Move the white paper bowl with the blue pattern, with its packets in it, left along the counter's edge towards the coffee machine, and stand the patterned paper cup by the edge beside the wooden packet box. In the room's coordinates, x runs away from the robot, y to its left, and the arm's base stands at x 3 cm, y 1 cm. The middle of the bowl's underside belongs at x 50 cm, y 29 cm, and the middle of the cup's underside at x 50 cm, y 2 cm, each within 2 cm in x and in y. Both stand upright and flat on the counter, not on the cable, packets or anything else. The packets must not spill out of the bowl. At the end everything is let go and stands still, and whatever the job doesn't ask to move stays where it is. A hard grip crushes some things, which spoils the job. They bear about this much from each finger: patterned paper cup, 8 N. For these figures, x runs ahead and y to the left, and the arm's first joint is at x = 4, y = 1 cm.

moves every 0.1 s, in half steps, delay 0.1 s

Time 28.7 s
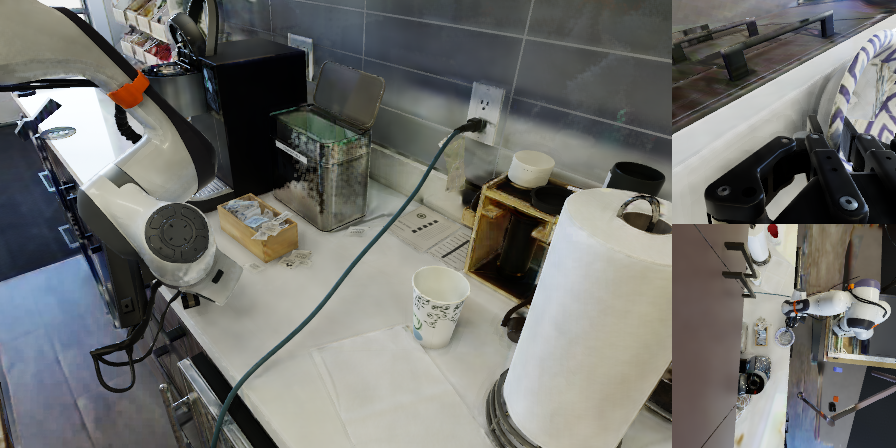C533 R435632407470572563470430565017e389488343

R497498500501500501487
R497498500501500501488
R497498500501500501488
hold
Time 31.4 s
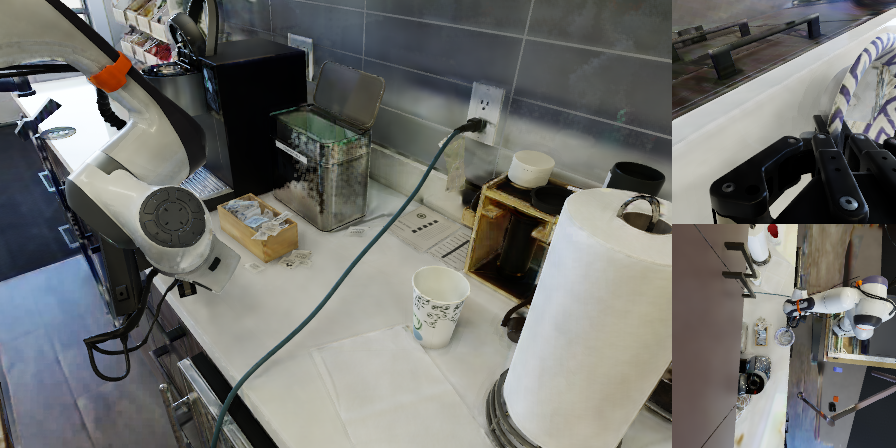C533 R434625407470571564470429564013e386486337

hold
R490502516
R480502531
R465500555
R454498575
R458498568
R455498571
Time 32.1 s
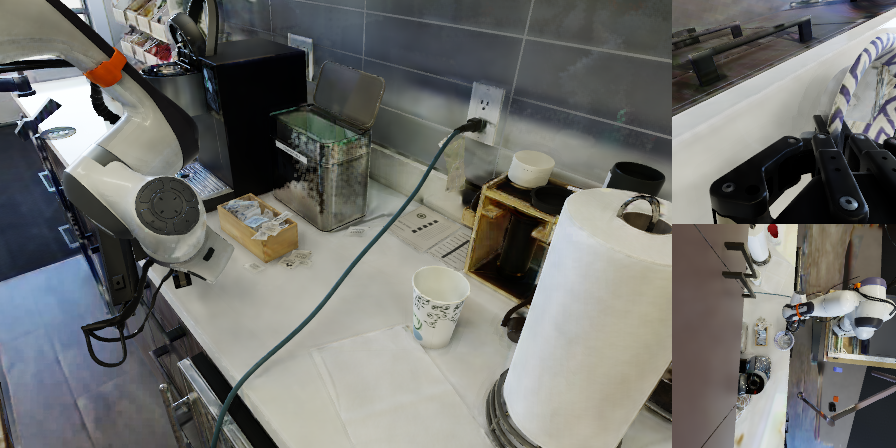C533 R429625414469571563470430564013e385486339

R458498574
R461496574
R462500575
R468504570
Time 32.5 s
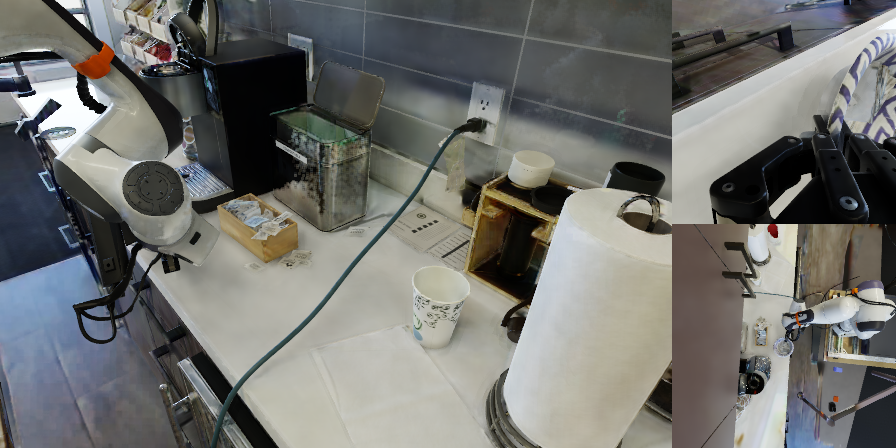C533 R422625423469571563470430564013e383486341

R475510562
R482514555
R490518544
R499526535
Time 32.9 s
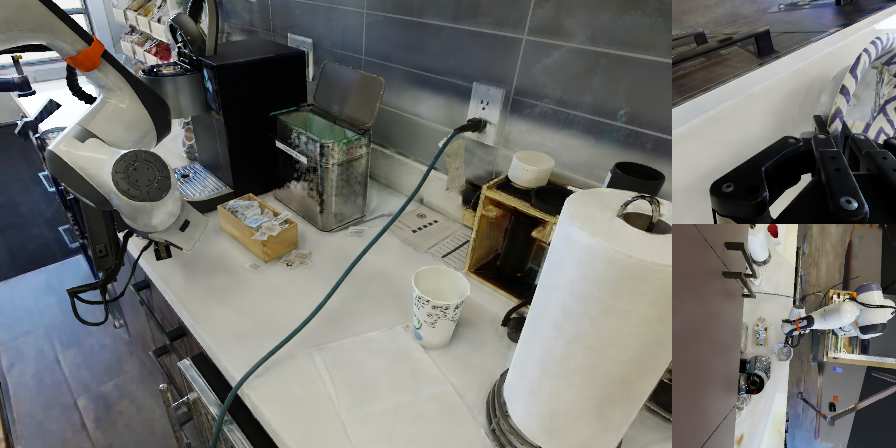C533 R416624430469571564470429564013e382486343

R503532528
R503536525
R504536524
R503536525
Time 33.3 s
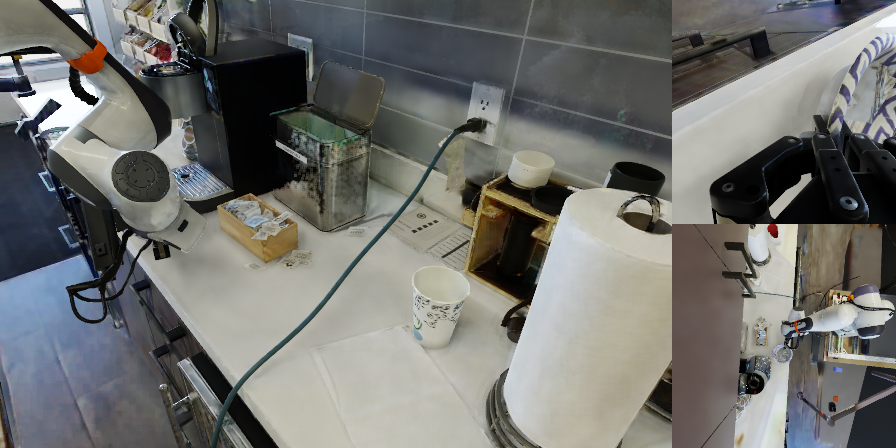C533 R415626432469571564471429565013e382487345

R503536525
R504532524
R504528521
R506522520
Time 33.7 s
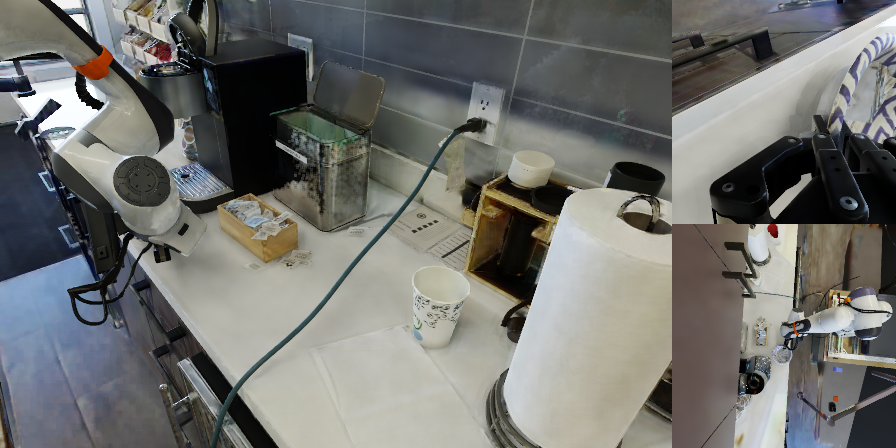C533 R415629433469571563471430565013e382488348

R506518517
R506516517
R506516517
R506516514
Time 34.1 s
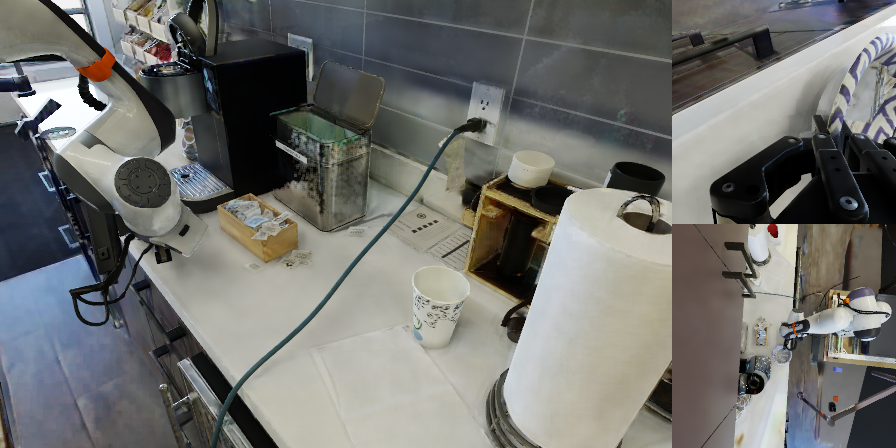C533 R415630434469571563471430565013e383488350

R504512510
R504508504
hold
hold
